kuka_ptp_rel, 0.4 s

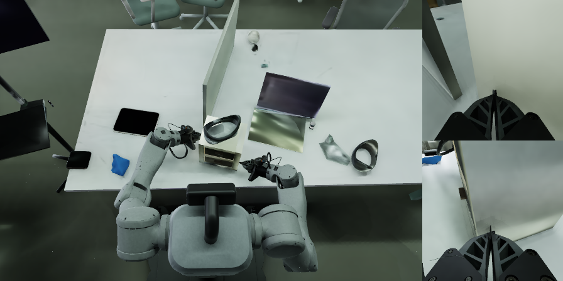R joints -104 -63 98 -99 1 13 60, 396 -168 71, 50 71 -50, 82 -57 0, 0. L joints 58 -70 -59 -59 -9 11 -51, 555 21 71, 38 -78 -50, -90 -43 0, 0. Camera -129 16 1231, 49 -3 -87, -2 -100 2

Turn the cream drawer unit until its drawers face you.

R: PTP_REL {A1 0.16, A2 0.28, A3 0.42, A4 0.16, A5 0.21, A6 0.05, A7 0.44}
L: PTP_REL {A1 0.59, A2 1.10, A3 -0.62, A4 -0.91, A5 -0.38, A6 0.56, A7 -0.86}
L: GRIP(40.0)
